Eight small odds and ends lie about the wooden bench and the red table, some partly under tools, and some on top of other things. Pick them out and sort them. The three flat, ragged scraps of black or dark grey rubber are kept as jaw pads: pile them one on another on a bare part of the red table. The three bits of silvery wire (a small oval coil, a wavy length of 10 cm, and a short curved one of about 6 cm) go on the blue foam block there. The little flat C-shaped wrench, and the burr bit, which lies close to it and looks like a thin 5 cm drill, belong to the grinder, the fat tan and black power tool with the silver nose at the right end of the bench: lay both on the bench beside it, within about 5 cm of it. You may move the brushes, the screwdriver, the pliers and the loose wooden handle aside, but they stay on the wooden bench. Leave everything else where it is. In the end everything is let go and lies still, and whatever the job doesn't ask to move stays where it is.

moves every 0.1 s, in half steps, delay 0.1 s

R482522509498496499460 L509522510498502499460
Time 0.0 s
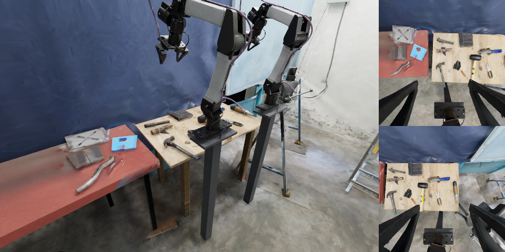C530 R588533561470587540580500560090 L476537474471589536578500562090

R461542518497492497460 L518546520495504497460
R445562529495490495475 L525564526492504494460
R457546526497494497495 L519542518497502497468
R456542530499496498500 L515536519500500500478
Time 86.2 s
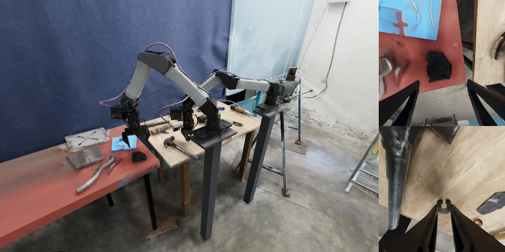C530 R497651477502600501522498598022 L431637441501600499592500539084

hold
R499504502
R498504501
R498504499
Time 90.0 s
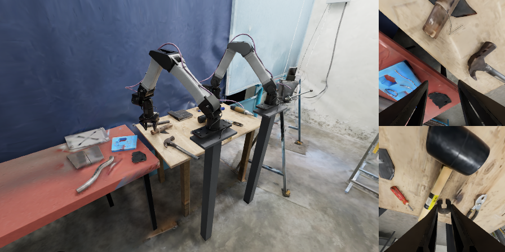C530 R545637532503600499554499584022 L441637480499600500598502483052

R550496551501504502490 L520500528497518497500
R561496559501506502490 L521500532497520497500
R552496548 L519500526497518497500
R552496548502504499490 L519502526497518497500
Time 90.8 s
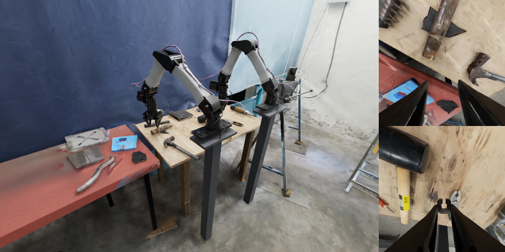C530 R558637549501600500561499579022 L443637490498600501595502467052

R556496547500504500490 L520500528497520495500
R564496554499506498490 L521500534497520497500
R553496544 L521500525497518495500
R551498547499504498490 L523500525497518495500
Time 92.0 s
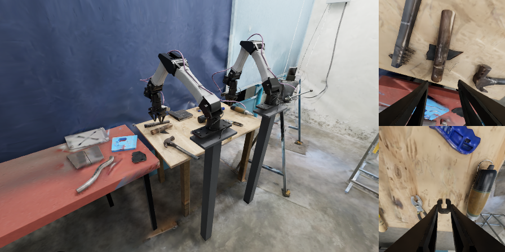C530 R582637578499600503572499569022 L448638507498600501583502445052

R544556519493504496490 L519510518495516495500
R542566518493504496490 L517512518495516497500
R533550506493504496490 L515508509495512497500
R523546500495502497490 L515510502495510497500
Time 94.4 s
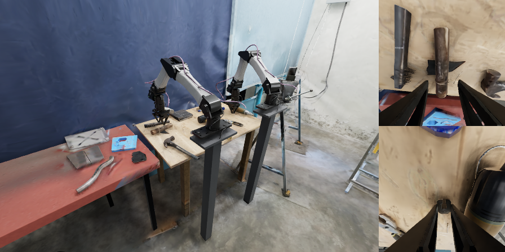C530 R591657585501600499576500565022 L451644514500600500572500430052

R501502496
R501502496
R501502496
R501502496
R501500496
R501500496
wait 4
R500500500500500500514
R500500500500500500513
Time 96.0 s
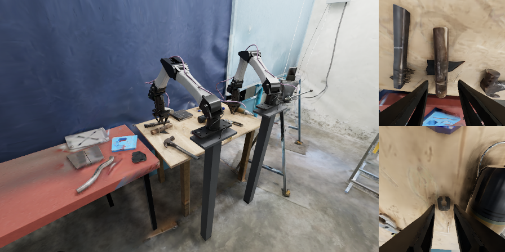C530 R591657585501600499576500565033 L452644514500600499572500430052

R500488500 L498514501
R500476500 L497530503
R499452498 L495540503
R500426500 L493542506
R497402505 L492534508
R494396510507500502500 L488524511505502505500
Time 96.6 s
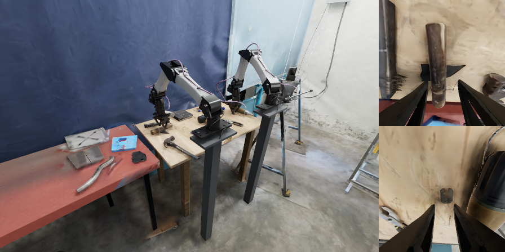C530 R592653582502600496576501565033 L453651512502600497572496430052

R495410503507500502500 L487516514505502505500
R498428494 L487512514505502505500
R501442487 L488512511505500505500
R500450492 L490510509
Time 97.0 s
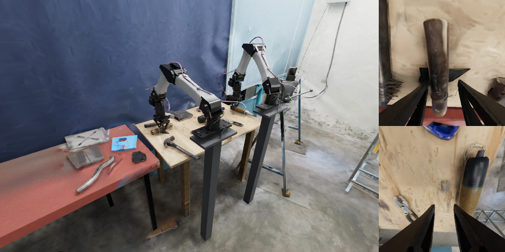C530 R592642582501600498576500565033 L452654513502600497571497430052

R497452497 L492510508
R495460503 L493508506
R495462503 L494506508
R495462503 L492506508
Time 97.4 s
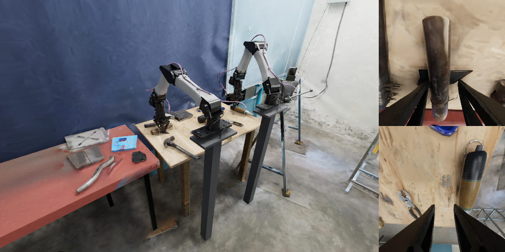C530 R593638580502600497576501565033 L452656513501600498571498430052

R496460501 L492508508
R497458503 L492508508
R497460505 L492508508
R495466505 L492504508
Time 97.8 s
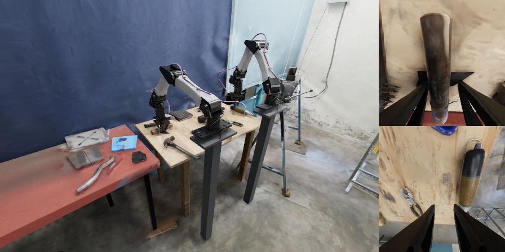C530 R593636579502600497576501564033 L452657513501600498571497430052

R494472508 L492500508
R494476508 L492498508
R494476508 L492498508
R494476510 L492498508
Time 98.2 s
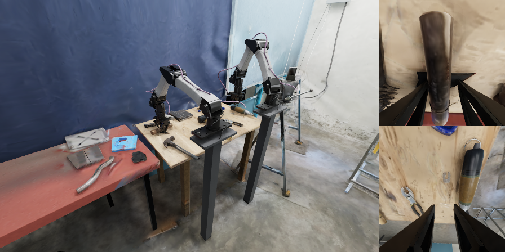C530 R594635579502600497577501564033 L452658513501600498571498430052

R494476510 L493498506
R494478510 L495498505
R495486505 L497498503
R498496501
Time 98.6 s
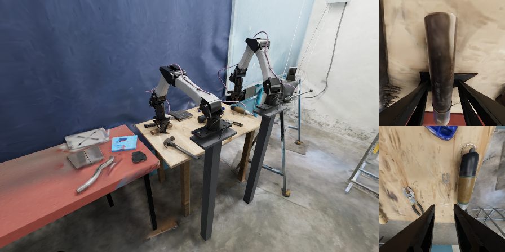C530 R593632580501600499577500564033 L451658514500600499571499430052

hold
hold
hold
L500498500500500500460
L500498500500500500460
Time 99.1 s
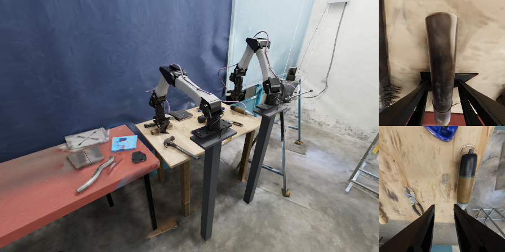C530 R593632580501600499577500564033 L451658514500600499571500430043

L500498500499500498467
L501500498499500498467
L502500499499500498467
L502480499
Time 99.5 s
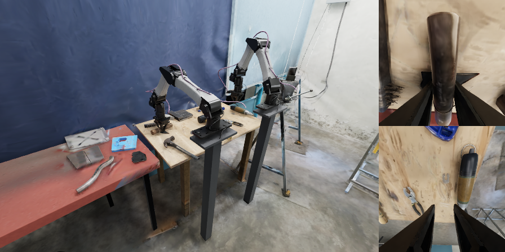C530 R593632580501600499576500564033 L451658514500600500571500430034

L502458499
L502446499
L499432504
L494434510
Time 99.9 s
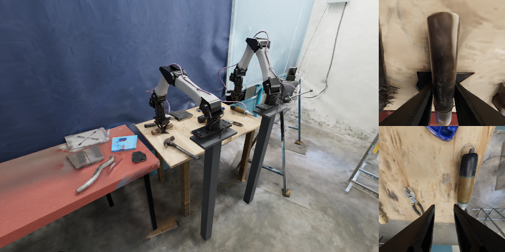C530 R593632580501600499576500564033 L452657513502600497571497430034

L491442513505500503490
L492454510505500503490
L494464508
L494466508
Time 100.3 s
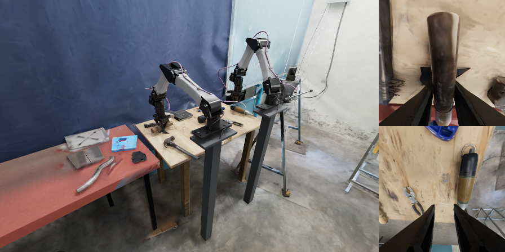C530 R593632580501600499576500564033 L452653513501600497571497430034

L494468510
L494476510
L499490504
hold
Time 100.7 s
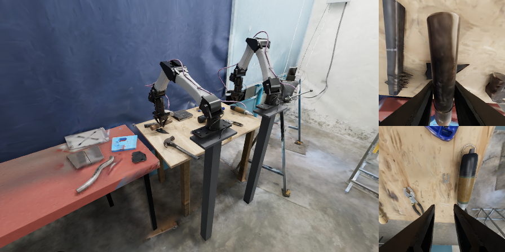C530 R593632580501600499576500564033 L451649514500600499571499430034

L503506497
L503506497
L504506499
L502506499
L502504499
L500504500
L502504499
L502504499
L500504500
L529504509
L558504518
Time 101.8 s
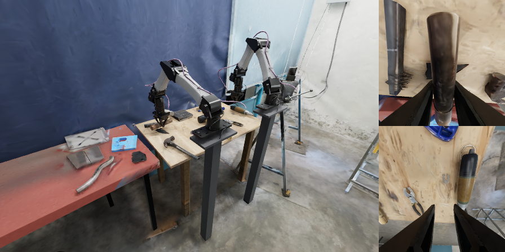C530 R593632580501600499576500564033 L451649514500600499571499430034

L581502526
L556488533
L545476546510496508490
L542472549511494510490
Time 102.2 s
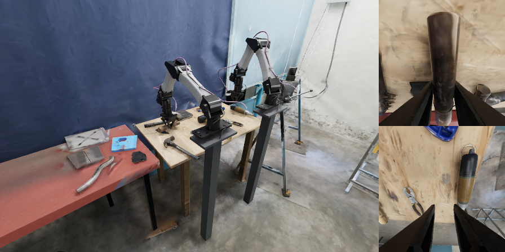C530 R593632580501600499576500564033 L465652515504600495568493427034

L555476544508492508490
L545482538508492506490
L554490540505494505490
L551492538507492504490
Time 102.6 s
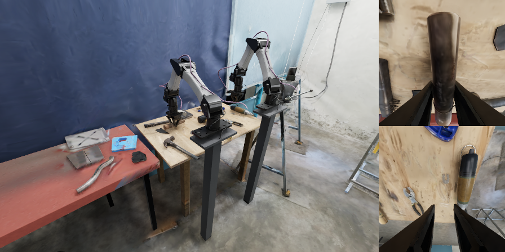C530 R593632580501600499576500564033 L473651519502600496568496427034

L551492536507490504490
L534490528507490504490
L524498529507492504490
L513504528507492504490
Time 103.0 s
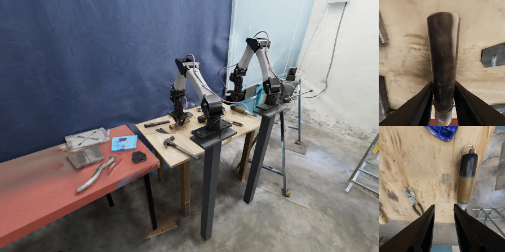C530 R593632580501600499576500564033 L483652522502600496569495427034

L511510526507494504490
L509516520505494505490
L508522514505494503490
L504526509
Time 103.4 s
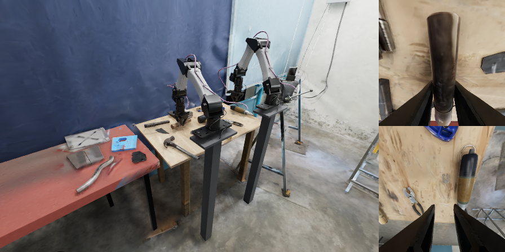C530 R593632580501600499576500564033 L485653525501600499570498428034

L501532504
L499538498
L501542496
L501536498
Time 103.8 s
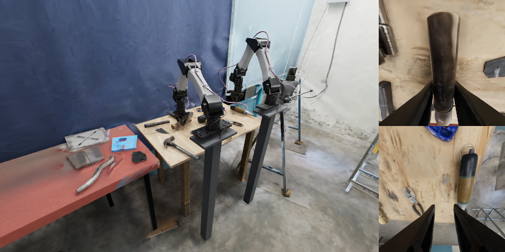C530 R593632580501600499576500564033 L485654526500600500570500428034

L499528502
L497522505
L497520505
L499520502
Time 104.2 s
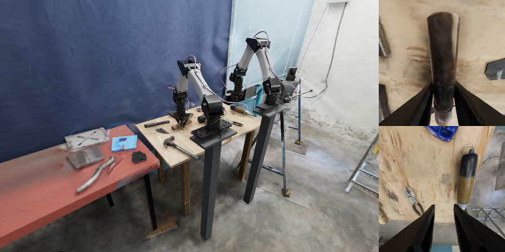C530 R593632580501600499576500564033 L486656525501600499570499429034

L499520502
L500516500
L500510500
hold
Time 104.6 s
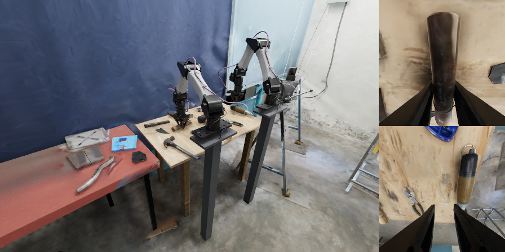C530 R593632580501600499576500564033 L486658525501600499571499430034

L499500504
hold
hold
hold
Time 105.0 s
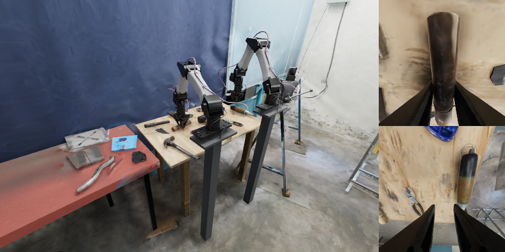C530 R593632580501600499576500564033 L485658526500600500571500430034

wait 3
L499500498498502501516
L499500498498502501516
L499500498498500501514
L500500494
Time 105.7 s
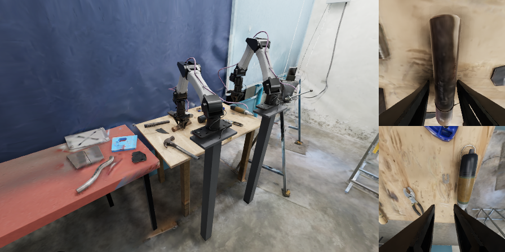C530 R593632580501600499576500564033 L485658526500600500571500430048

L502502491
L502502491
L500494494
L500488494
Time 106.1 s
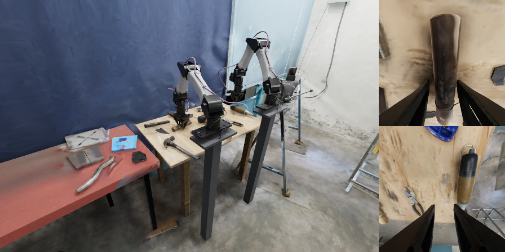C530 R593632580501600499576500564033 L485658526500600500571500430048

L501474496
L501458498
L498438501500490500500
L495418505502480501500
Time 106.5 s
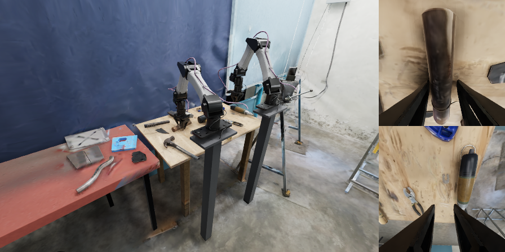C530 R593632580501600499576500564033 L486658524501600498571498430048

L483408513507464502500
L472410511507454504500
L459428502505446503500
L448444491502442501500
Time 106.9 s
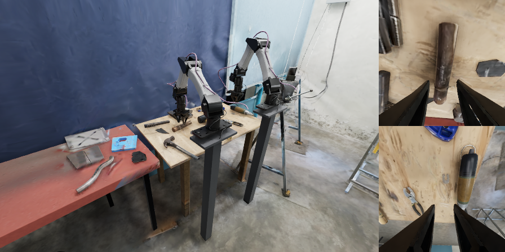C530 R593632580501600499576500564033 L485649525500600498580498440048

L434456486502438501500
L428456494505438503500
L428458502507440504500
L433464503508440506500
